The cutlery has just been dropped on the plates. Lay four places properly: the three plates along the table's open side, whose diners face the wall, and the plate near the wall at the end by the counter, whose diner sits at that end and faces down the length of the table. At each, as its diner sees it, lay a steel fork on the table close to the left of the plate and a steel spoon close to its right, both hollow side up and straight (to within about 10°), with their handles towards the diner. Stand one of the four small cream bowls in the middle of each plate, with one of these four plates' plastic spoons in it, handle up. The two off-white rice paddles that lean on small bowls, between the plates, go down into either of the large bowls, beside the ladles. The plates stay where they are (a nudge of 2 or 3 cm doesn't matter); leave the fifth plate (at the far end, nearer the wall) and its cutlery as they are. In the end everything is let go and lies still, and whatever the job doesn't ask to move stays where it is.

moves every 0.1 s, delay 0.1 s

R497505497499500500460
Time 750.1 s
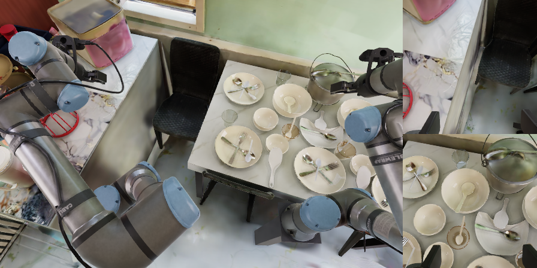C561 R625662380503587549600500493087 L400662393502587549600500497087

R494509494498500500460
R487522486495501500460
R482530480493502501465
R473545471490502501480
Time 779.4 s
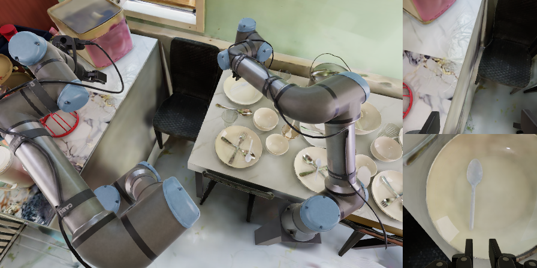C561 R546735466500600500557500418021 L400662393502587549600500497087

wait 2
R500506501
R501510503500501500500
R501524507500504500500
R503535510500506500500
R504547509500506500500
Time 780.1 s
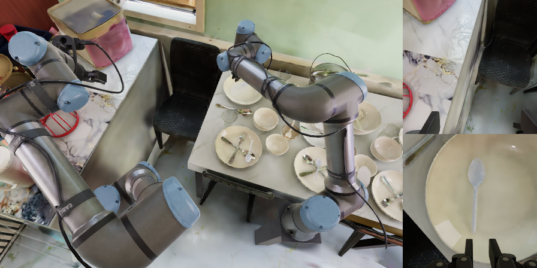C561 R546742468500600500554500416021 L400662393502587549600500497087

R504551507500504500500
R502545503
R502536502
R501522500
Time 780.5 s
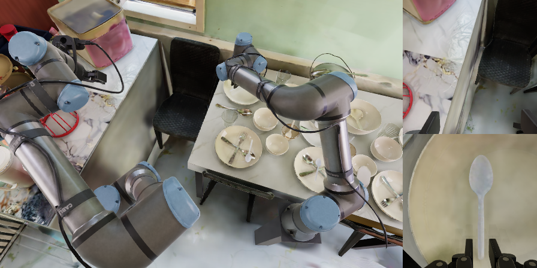C561 R546758470500600500551500414021 L400662393502587549600500497087

R502517500
R501508500500500500479
R502504500500500500479
R501500500500500500480
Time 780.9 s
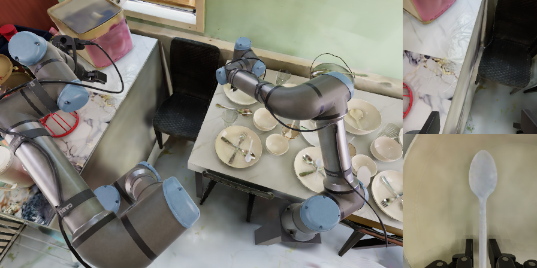C561 R546762470500600500551500414007 L400662393502587549600500497087

R501500500500500500494
R501500500500500500493
R501500500500500500493
R501497500
R501493500
R501489500
R501485501
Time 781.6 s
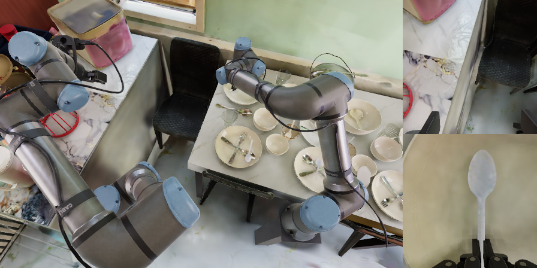C561 R547760470500600499552499414007 L400662393502587549600500497087

R501478501
R501471501
R501457498500497500494
R502448495500493500494
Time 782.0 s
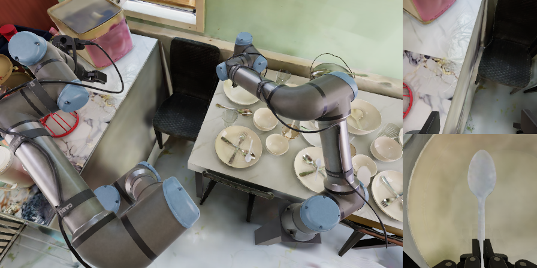C561 R547752469500600499552499415007 L400662393502587549600500497087

R507448482500490501494
R511456471500489501494
R519472450500488501494
R523482439500488500494
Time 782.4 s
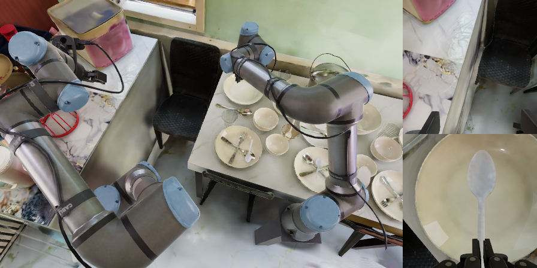C561 R550736460500600499563499422007 L400662393502587549600500497087

R526491429500488501493
R526492428500488501494
R527494427500487501494
R527494427500487501493
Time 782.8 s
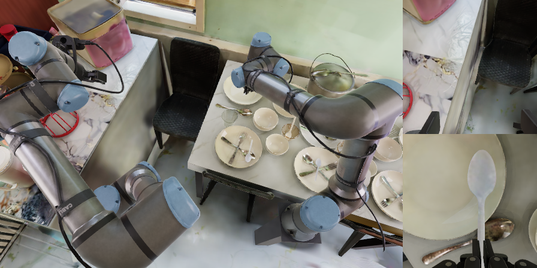C561 R560734434499600498574499433007 L400662393502587549600500497087

R527494427500488501494
R527494427500488501494
R527494427500488500494
R527494427499488500494
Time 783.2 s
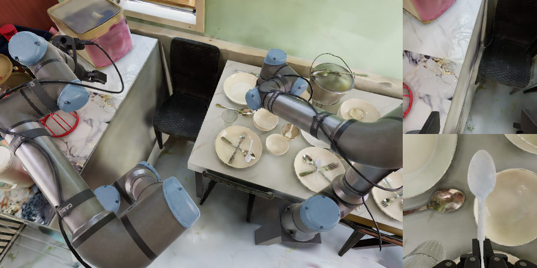C561 R569732407499600498583500445007 L400662393502587549600500497087

R528495427499488500493
R528495427500488501493
R527496429500488501494
R525495431500488501493
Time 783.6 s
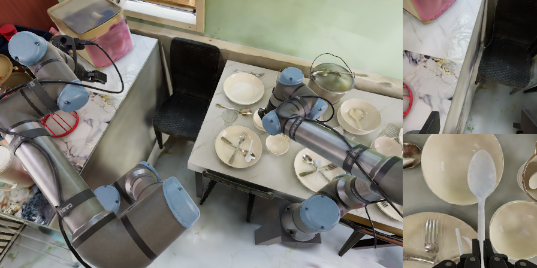C561 R579730380499600497591500458007 L400662393502587549600500497087

R521496443499490500493
R518497453500492501493
R512498470500495500493
R508499478500497500493
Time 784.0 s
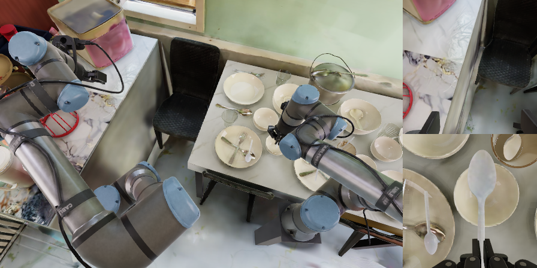C561 R585729362498600496595500468007 L400662393502587549600500497087

R503499491
R501500496
hold
hold
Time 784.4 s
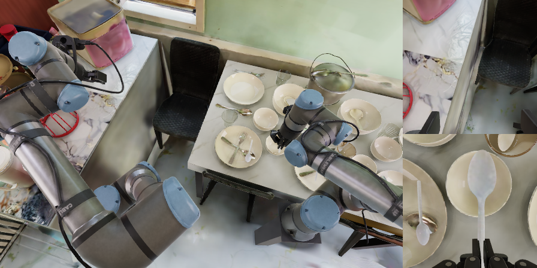C561 R586729360499600496595500469007 L400662393502587549600500497087

R500502500497500501493
R500505500495500502493
R501513500487500505493
R501519500481500506493
R502524501475500508493
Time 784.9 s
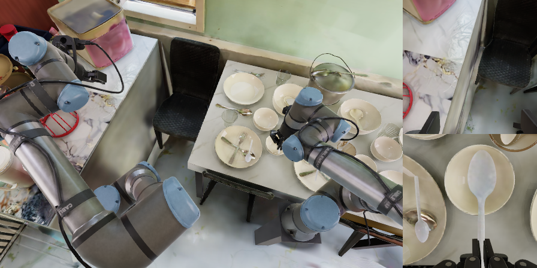C561 R586733360494598482595500469007 L400662393502587549600500497087

R501525500474500508493
R501521500480500506493
R501517500486500504493
R501516500494500502493
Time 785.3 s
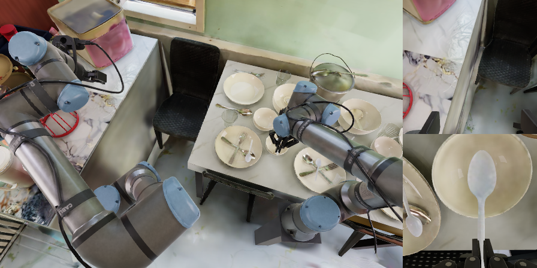C561 R586741359486590458595500469007 L400662393502587549600500497087

R501519501497500501493
R500517500
R500513500
R500506500500500500514
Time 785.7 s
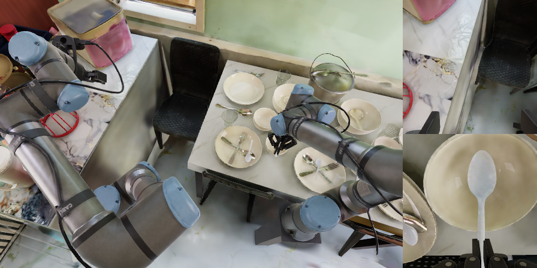C561 R586747360485588455595500469007 L400662393502587549600500497087

R500503500500500500510
R500500500500500500510
hold
hold
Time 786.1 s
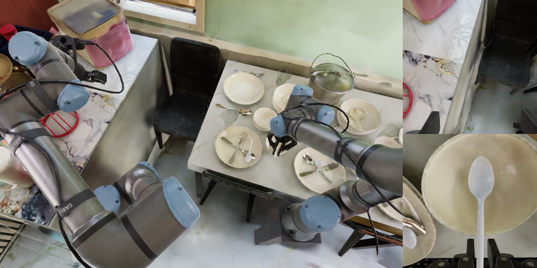C561 R586747360485588455595500469017 L400662393502587549600500497087

hold
hold
R500494500
R500489500
R500477500
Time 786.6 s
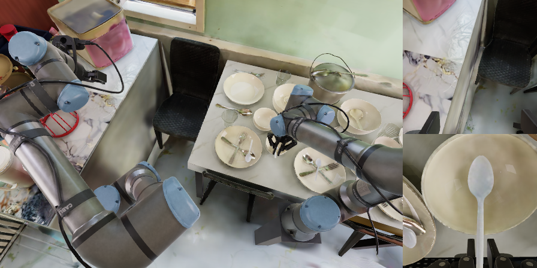C561 R586746360485588455595500469017 L400662393502587549600500497087

R500471500
R500473501503500501511
R501483501506500501511
R510488505515501502511
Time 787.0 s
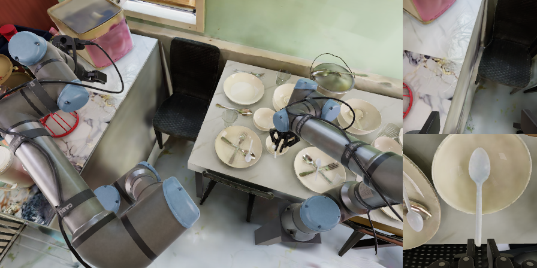C561 R586737360485589458595502469027 L400662393502587549600500497087

R519487509521502503500
R535487516525503504500
R544488520524503504500
R545492521523503503500
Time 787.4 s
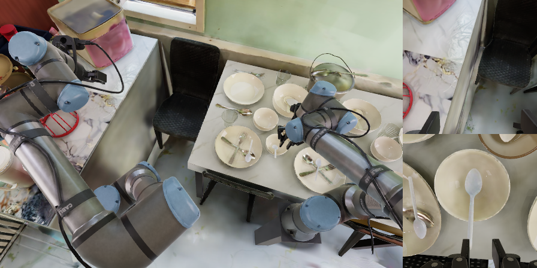C561 R597733364481597484594514468028 L400662393502587549600500497087

R539494518522503503500
R526497512516502502500
R518498508510501502500
R507499503504500501500
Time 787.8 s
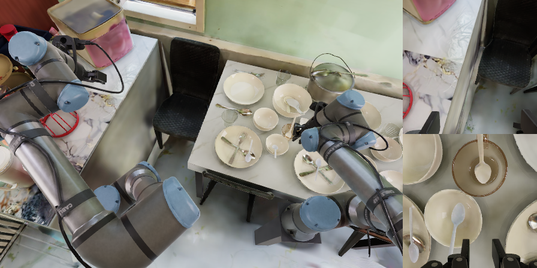C561 R607731369478597506592523470028 L400662393502587549600500497087

R504500501
hold
hold
hold
